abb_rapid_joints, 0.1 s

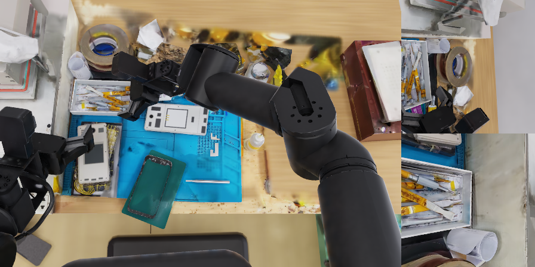R joints 110 -174 -70 -53 -61 3 29, 482 141 33, 3 75 -66, 100 -4 0, 107. L joints 20 11 9 -161 24 80 5, 361 214 198, 81 -14 -56, -16 -99 2, 107. Camera 148 -24 852, 27 -5 -96, -2 -100 5
T_ROB_R: MoveAbsJ [109.7,-173.6,-70.1,-52.8,-60.7,3.0,28.8], vmax, fine, tool0;
T_ROB_R: g_MoveTo 106.6;
T_ROB_L: MoveAbsJ [20.3,11.3,9.3,-160.8,24.2,79.7,5.1], vmax, fine, tool0;
T_ROB_L: g_MoveTo 106.6;

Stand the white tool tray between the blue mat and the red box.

T_ROB_R: MoveAbsJ [112.3,-177.1,-70.1,-45.6,-59.8,0.6,31.5], vmax, fine, tool0;
